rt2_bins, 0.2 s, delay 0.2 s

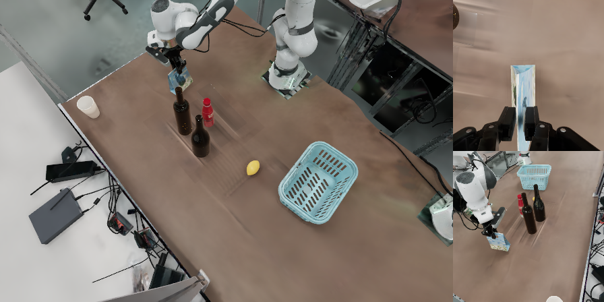R 450 -308 184, -2 -1 -100, 16 -99 0, 12. Camera 867 509 1268, -26 -29 -92, -74 67 0

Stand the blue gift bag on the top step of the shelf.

0 121 153 163 128 127 162 210
